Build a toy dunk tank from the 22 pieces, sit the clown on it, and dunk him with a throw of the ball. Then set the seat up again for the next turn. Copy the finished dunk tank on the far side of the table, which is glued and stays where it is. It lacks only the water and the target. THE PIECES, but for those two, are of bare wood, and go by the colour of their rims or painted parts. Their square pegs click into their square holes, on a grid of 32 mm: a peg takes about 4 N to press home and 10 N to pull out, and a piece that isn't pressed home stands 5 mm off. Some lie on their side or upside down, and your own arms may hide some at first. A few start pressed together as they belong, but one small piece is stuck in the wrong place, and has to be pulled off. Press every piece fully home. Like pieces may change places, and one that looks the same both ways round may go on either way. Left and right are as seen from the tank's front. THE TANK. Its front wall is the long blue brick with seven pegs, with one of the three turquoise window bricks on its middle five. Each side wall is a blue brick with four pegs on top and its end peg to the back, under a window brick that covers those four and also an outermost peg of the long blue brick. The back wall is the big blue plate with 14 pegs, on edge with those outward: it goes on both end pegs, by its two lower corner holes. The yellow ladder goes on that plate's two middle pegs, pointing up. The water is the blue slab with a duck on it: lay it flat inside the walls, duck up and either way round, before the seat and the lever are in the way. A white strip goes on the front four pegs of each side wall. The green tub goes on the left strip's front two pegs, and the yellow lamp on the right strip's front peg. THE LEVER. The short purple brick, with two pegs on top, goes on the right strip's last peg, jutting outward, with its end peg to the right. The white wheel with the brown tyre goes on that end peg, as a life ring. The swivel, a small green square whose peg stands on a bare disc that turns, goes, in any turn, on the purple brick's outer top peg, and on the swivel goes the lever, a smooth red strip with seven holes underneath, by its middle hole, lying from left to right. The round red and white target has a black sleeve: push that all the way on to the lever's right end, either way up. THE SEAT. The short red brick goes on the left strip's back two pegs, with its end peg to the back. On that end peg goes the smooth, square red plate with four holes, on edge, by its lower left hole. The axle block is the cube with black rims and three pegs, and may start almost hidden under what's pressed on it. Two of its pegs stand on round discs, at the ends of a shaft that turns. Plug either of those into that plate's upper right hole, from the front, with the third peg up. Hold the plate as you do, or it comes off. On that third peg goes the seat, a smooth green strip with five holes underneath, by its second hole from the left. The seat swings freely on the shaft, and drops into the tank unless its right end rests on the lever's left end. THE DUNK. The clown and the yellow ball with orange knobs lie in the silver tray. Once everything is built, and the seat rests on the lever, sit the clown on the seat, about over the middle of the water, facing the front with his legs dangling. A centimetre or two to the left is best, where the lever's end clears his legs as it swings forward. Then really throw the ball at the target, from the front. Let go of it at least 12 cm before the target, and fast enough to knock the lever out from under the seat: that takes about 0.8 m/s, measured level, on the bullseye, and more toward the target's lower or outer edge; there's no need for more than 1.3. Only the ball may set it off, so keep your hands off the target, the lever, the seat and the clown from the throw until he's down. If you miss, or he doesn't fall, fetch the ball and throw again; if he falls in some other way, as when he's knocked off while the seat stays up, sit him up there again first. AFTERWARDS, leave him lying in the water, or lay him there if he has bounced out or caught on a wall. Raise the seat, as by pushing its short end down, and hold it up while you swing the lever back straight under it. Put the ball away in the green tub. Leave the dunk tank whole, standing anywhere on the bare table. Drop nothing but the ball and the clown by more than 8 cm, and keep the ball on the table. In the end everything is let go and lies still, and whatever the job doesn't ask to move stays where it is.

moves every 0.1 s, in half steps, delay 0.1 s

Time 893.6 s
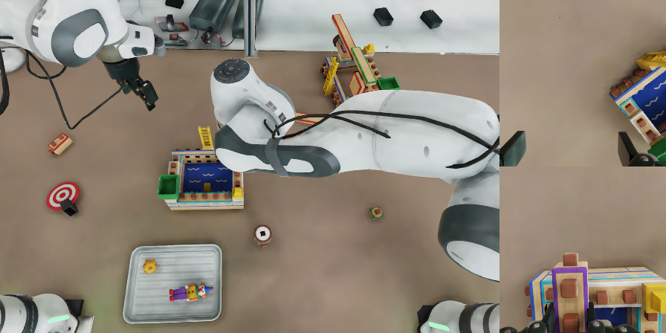C563 R494696354501600501500501400032e581585282 L428668381500600500580499440088e379560279

hold
R502506501
R500510500
R500516500
R500520500
R500520500
R497520501
R495516502
R490514502
